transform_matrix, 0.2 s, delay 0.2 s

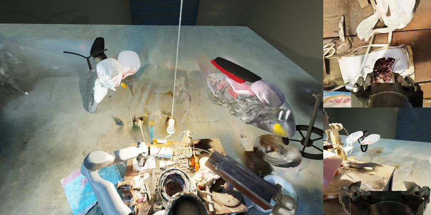R 424 -589 133, 85 46 -27, 48 -88 2, 102. L 503 245 37, 14 5 -99, -1 100 5, 44. Camera -54 73 1289, 71 1 -71, 2 -100 1
right matrix: 0.228 0.483 0.845 0.424 0.152 -0.875 0.459 -0.589 0.962 0.024 -0.273 0.133; gripper: 0.102
left matrix: -0.990 -0.008 0.139 0.503 -0.001 0.999 0.051 0.245 -0.139 0.050 -0.989 0.037; gripper: 0.044

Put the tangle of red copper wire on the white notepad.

left matrix: -0.990 -0.009 0.142 0.505 -0.001 0.999 0.053 0.245 -0.142 0.053 -0.988 0.030; gripper: 0.000
